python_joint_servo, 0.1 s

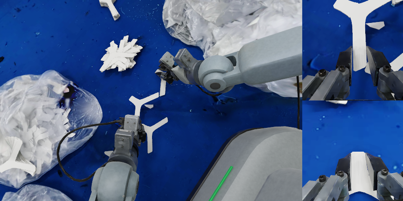R joints -61 47 -22 86 60 -9 29, 397 -249 17, 60 3 -80, 6 -100 0, 21. L joints 39 -55 48 -89 -36 28 -2, 345 -37 62, 29 -52 -81, -87 -50 1, 19. Camera 250 -1 758, 13 -17 -98, -81 -59 0
right.servo_j([-1.072, 0.814, -0.391, 1.496, 1.055, -0.151, 0.514])
right.gripper.move(0.021)
left.servo_j([0.672, -0.963, 0.842, -1.557, -0.631, 0.482, -0.041])
left.gripper.move(0.019)

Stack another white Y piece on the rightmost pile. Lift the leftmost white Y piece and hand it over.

right.servo_j([-1.071, 0.816, -0.391, 1.492, 1.055, -0.146, 0.511])
right.gripper.move(0.014)
left.servo_j([0.671, -0.961, 0.842, -1.563, -0.631, 0.482, -0.040])
left.gripper.move(0.012)
